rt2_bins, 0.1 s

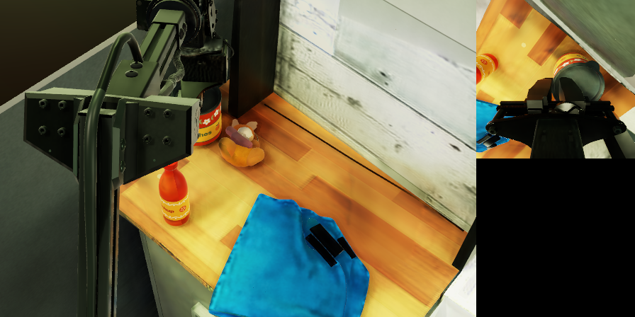R 359 234 69, -2 -1 -100, 81 59 -2, 8. Camera -17 -142 621, 49 40 -77, 63 -77 0

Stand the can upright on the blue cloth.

0 127 129 129 128 127 129 250
